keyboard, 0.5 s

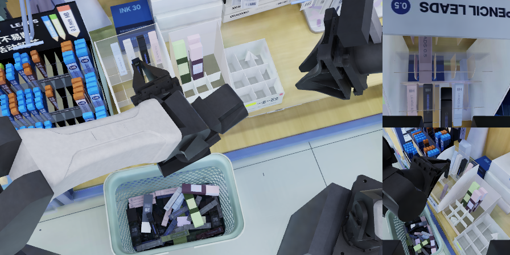R 166 551 296, -79 58 21, 26 1 97, 27. L -89 637 362, -42 53 74, -88 -3 -47, 10. Camera 775, 0 93 37, 100 0 0

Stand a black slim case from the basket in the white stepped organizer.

L> x6
